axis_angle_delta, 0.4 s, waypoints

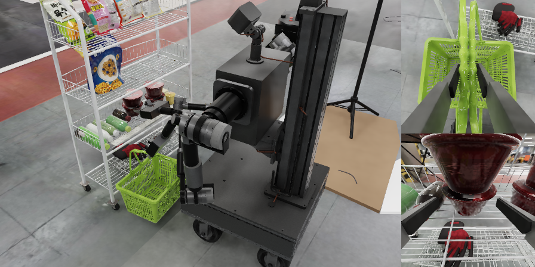R 798 -155 442, 96 -12 -25, -13 -99 1, 82. L 515 123 393, 49 3 -87, 7 -100 1, 22. Base. Camera -425 1234 1505, 42 -71 -56, -86 -51 0

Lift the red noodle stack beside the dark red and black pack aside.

right position: 0.6 -0.5 -4.1; rotation: 0.11 0.99 -0.10 6.0; gripper: 8.2
left position: 0.0 0.0 0.0; gripper: 1.6
base: 0.0 0.0 0.0
